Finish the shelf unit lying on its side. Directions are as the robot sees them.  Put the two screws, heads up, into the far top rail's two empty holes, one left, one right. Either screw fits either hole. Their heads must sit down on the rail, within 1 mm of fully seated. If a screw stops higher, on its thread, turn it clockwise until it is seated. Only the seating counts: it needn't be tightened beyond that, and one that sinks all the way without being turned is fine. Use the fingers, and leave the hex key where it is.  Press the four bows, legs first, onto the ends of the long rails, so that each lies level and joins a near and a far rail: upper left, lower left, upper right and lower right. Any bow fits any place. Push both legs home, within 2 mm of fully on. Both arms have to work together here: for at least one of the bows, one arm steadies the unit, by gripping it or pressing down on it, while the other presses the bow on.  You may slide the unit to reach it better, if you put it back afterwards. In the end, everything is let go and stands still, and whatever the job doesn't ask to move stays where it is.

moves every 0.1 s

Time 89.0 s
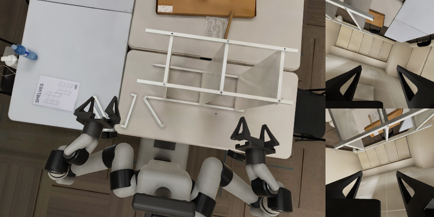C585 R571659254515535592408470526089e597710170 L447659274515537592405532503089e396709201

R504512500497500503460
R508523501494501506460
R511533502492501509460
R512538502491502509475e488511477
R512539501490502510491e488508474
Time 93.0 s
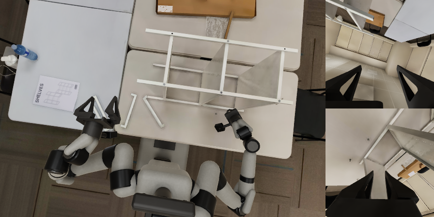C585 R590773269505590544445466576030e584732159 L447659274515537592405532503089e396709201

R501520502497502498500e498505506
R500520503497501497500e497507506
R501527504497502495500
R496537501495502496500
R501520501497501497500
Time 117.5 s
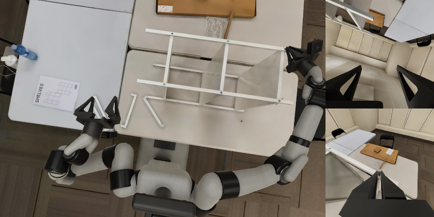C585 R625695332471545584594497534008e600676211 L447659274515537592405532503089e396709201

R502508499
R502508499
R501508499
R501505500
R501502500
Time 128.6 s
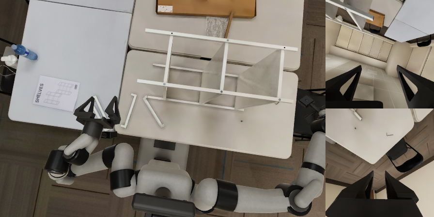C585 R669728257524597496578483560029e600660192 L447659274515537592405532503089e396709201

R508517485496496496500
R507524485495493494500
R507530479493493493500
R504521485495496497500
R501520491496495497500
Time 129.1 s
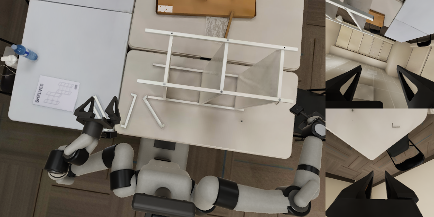C585 R672739250532594491571483569029e600661190 L447659274515537592405532503089e396709201

R500526490496492495500
R498534487494491495500
R498525489496495498500
R496522495497494498500
R492528496496491497500
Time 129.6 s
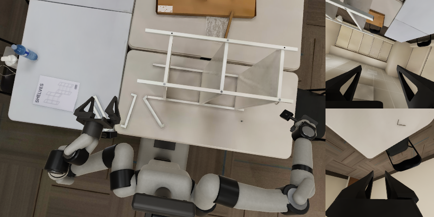C585 R671751246540591490561482578029e601664189 L447659274515537592405532503089e396709201

R489535494495490497500
R492525494497494499500
R492521499498494499500e504509498
R488526502497491499500e504512499
R484536498495490499500
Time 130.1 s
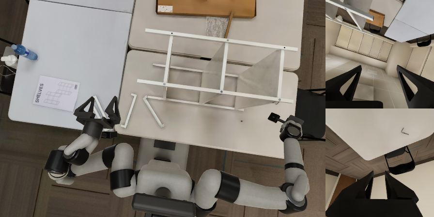C585 R666763246544589491548485586029e602668189 L447659274515537592405532503089e396709201

R490528490495495500500
R488522500498494499500
R483525507499490499500
R478532507497488500500
R484524501497493501500
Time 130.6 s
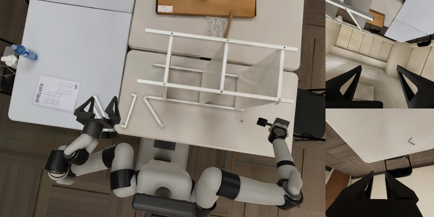C585 R659777244546588491536490593029e603673191 L447659274515537592405532503089e396709201

R484521504498493501500
R481524508499491501500
R477529508498489501500
R480524504498492502500
R481522505498492502500
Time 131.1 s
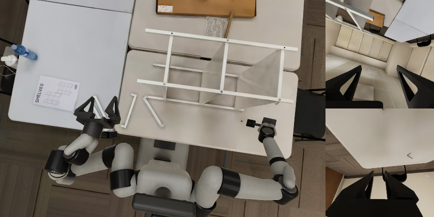C585 R651787247546589495523494597029e603679193 L447659274515537592405532503089e396709201

R480523510499490501500
R475528510498488501500
R479522505498493502500
R480520505499493502500e501515500
R479522509499490501500e501518500
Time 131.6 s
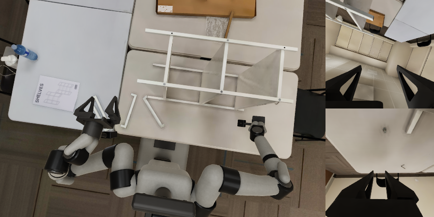C585 R642797252545589501508495600029e603685195 L447659274515537592405532503089e396709201

R475528507498488502500
R482521500497493502500
R481518506499493502500
R482518508499492501500
R482519507499492502500
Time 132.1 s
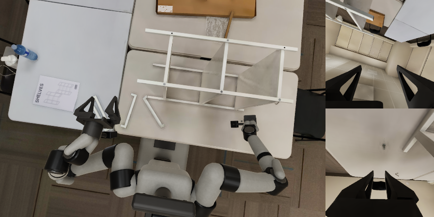C585 R635805254544590504495498600029e602691197 L447659274515537592405532503089e396709201

R480519505499493503500
R486513504499494501500
R490510504500495501500
R490509503500496501500
R493508502499497501500
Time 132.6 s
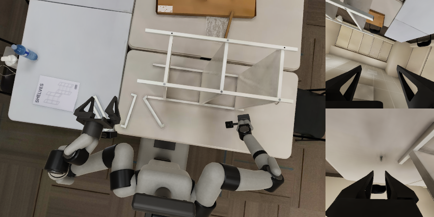C585 R628811256541591507485499599029e601695198 L447659274515537592405532503089e396709201

R494507502
R494506502500498500500
R494506503500497500500
R494506502
R495505501500498501500
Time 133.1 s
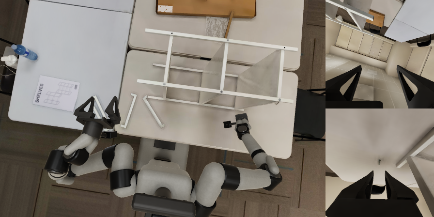C585 R625813257540591508482499598029e601697199 L447659274515537592405532503089e396709201

R496503500
R499502500
hold
hold
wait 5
R501509500
